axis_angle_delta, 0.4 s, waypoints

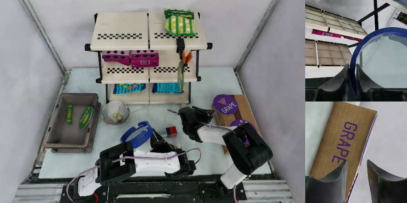R 352 -296 102, 74 -57 -36, 35 -12 93, 32. L 222 -1 168, 93 27 -26, -36 85 -39, 9. Camera -129 18 925, 56 -2 -83, -2 -100 1

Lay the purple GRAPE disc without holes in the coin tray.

right position: 1.0 0.1 0.7; rotation: -0.23 -0.81 -0.54 15.5; gripper: 3.2
left position: 0.0 0.0 0.0; rotation: 0.58 0.35 -0.73 0.4; gripper: 0.0
